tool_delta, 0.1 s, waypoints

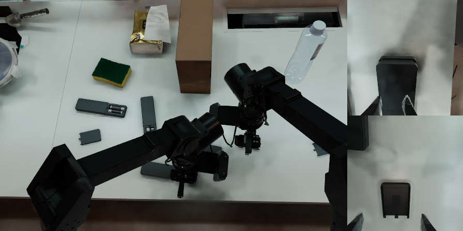R 143 805 326, 1 100 -2, 17 2 99, 55. L -20 823 235, -1 100 0, -17 -1 -99, 19. Camera 864, -5 90 43, 100 6 0

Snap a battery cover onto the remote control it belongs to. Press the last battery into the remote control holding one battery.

R500501500500500501500 L495507518499500501498
